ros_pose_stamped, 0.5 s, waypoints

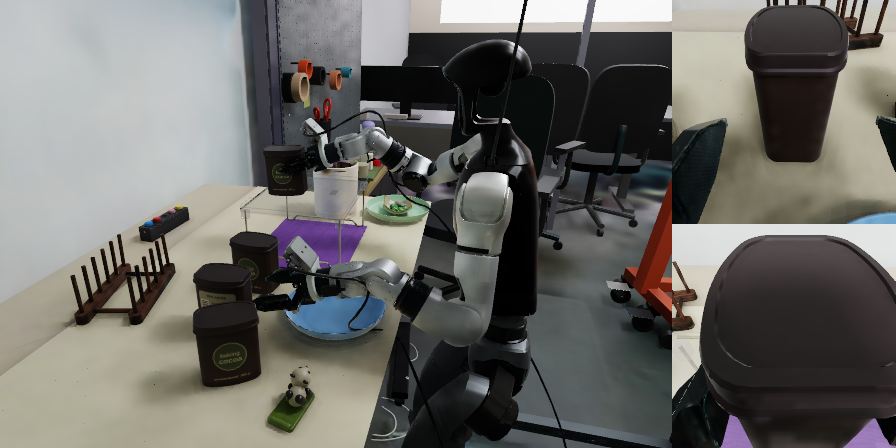R 469 -133 209, 95 9 -31, 10 -100 1, 65. L 357 224 80, 96 11 -26, 12 -99 0, 85. Camera -10 859 506, 31 -87 -38, -94 -34 0
right_pose: {position: {x: 0.4688, y: -0.1326, z: 0.2094}, orientation: {x: -0.810, y: -0.042, z: -0.585, w: 0.025}}
right_gripper: {position: 0.0648}
left_pose: {position: {x: 0.3565, y: 0.2236, z: 0.0805}, orientation: {x: -0.792, y: -0.049, z: -0.607, w: 0.035}}
left_gripper: {position: 0.0847}

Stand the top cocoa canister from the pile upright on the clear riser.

right_pose: {position: {x: 0.4704, y: -0.1352, z: 0.2159}, orientation: {x: -0.792, y: -0.035, z: -0.609, w: 0.026}}
right_gripper: {position: 0.0231}
